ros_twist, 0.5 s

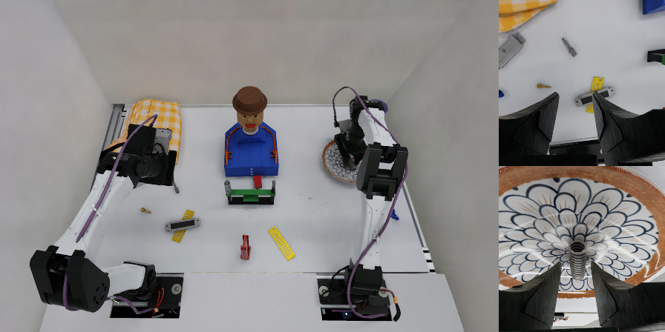R 443 -366 26, 0 0 -100, 25 -97 0, 39. L 290 262 176, 53 -6 -85, -14 -99 -1, 47. Camera -139 -17 935, 53 2 -85, 1 -100 -2

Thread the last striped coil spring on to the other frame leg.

right_twist: {linear: {x: 0.000, y: 0.001, z: 0.001}, angular: {x: 0.01, y: 0.01, z: 0.01}}
right_gripper: {position: 0.035}
left_twist: {linear: {x: 0.000, y: 0.000, z: 0.000}, angular: {x: 0.00, y: 0.00, z: 0.00}}
left_gripper: {position: 0.048}
